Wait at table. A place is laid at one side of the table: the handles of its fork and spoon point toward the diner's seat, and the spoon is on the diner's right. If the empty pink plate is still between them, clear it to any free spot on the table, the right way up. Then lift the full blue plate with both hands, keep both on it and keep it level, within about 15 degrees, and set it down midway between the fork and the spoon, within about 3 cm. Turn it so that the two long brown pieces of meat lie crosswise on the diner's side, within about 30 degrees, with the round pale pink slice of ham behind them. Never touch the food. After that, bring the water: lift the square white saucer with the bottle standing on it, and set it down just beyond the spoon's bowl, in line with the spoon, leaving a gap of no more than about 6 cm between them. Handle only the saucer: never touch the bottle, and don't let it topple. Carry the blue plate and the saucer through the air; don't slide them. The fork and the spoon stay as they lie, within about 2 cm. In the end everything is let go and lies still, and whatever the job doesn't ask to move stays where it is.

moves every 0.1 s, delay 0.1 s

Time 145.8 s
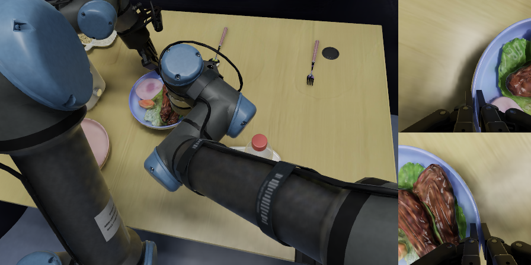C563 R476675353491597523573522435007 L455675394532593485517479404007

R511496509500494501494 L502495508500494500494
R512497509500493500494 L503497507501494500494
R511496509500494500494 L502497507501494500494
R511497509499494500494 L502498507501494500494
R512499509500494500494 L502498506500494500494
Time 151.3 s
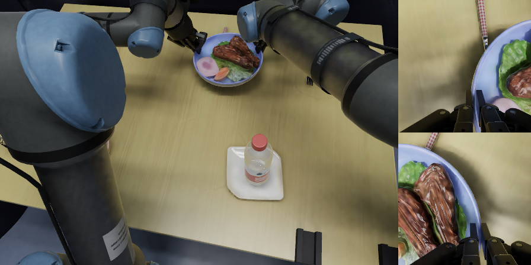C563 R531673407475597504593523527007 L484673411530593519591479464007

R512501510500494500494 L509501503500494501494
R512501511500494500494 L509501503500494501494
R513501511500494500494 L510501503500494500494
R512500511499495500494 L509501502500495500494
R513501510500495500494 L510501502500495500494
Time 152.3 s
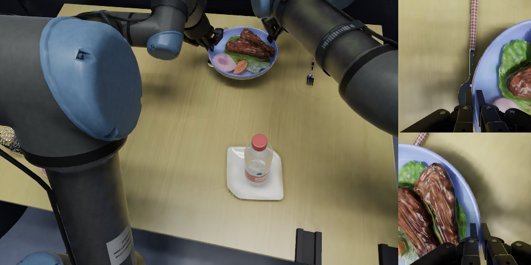C563 R541673417475597499587523543007 L494673412526594524596479481007

R514501510500494500494 L513501502500494500494
R512500510500495500494 L511501502500495500494
R513501510500495500494 L512501502500494500494
R513501510500495500494 L512501502500494500494
R514502511500494500494 L513502502500494500494
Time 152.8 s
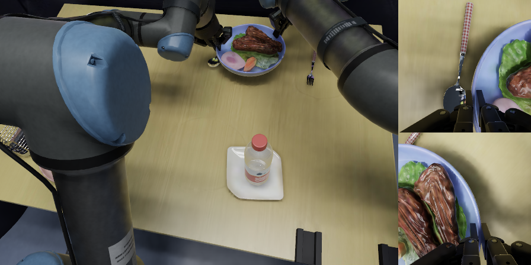C563 R546673422475597497583523551007 L501673412523594526597479489007

R513502510500494500494 L512501503500495501494
R512504509500495500494 L511504503500495501494
R512507508499496500494 L512507502500495500494
R512509508499496500494 L512509502500495500494
R512508508500496500494 L511508502500495500494
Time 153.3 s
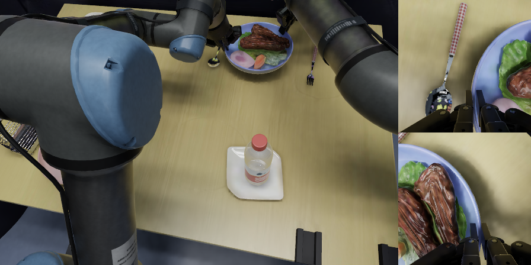C563 R551675426476597495579523557007 L506675413521594528598479497007

R511509507500496500494 L510509502500496500494
R510511507500496500494 L509511501500496500494
R509512506500496500494 L508512502500497500494
R509511505 L507511502500497500494
R506509502 L504509501
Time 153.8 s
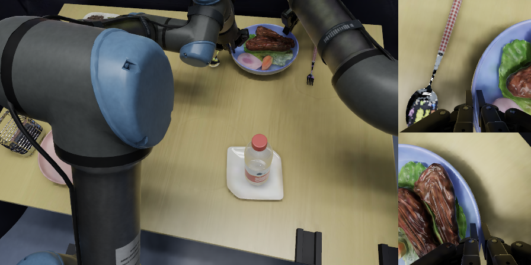C563 R555679429476597494575523562007 L511679413520594529598479502007

R503508501 L501508501
R502507500 L499507501
R501506500 L499507501
R501505500 L499505500
R501504499 L499504500
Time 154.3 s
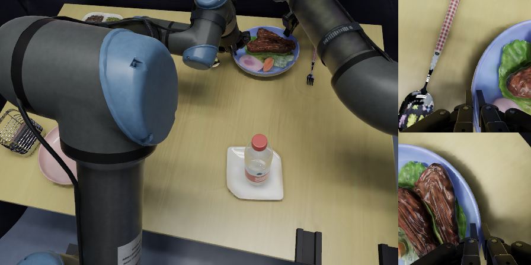C563 R556682429476597494575522562007 L512682414519594529598479503007

R501503499499500500514 L499503500500499501514
R501502499499500500513 L499502500500499501513
R501500500500500500513 L499501500500500500513
hold
R502497501 L499499499
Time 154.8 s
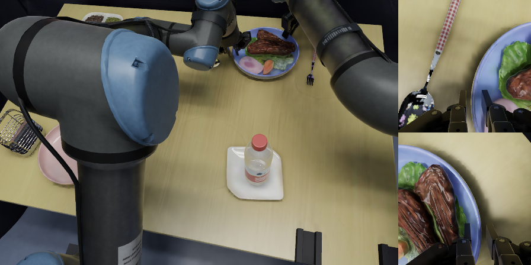C563 R556683429476597493575523562020 L512682414519594529598479503020

R503491502 L497496498
R504487501 L496491496
R504486501 L496486496
R504483501 L496484495
R504482502 L496484495
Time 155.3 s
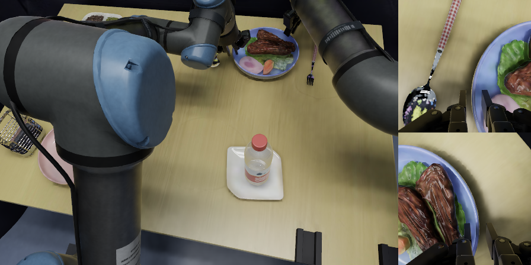C563 R557679429476597493575523562020 L511678412519594529598479503020

R503486501 L497489496
R503486501500500500493 L497488496500500500493
R503486501500500500493 L497487496500500500493
R503487501500500500493 L497488496500500500493
R502495500 L499494498
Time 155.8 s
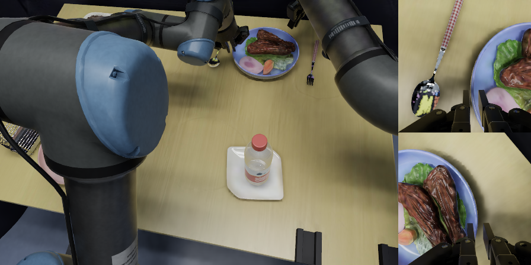C563 R558672430476597494575523562012 L509673410519594530598479503012

hold
hold
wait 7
L497502496
L491505486497502499500
L483510470495504496500
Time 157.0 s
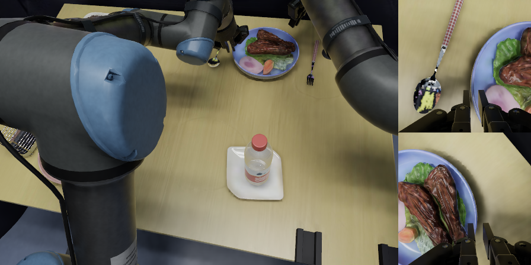C563 R559672430476597493575523562012 L508673408520594529598479503012

L476513453491506493500
L472515437490507491500
L470515424489508489500
L472514412489508486500
L477511405490508483500
